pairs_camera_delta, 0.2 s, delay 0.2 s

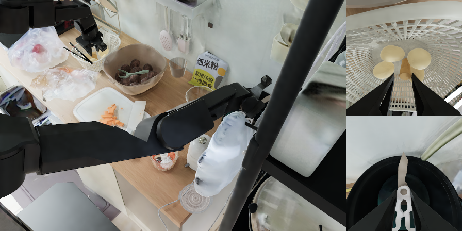R 292 -26 1066, 53 22 82, 56 64 -53, 30. L -362 -291 1361, -1 54 84, -67 62 -40, 38. Camera 940, 0 -63 -78

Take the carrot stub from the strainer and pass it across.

R: position x=-2 y=+11 z=+10 rotation rx=-0.2 ry=-0.1 rz=+0.4 grip=-17 | L: position x=-2 y=+7 z=+8 rotation rx=-0.1 ry=-0.7 rz=+0.4 grip=-1
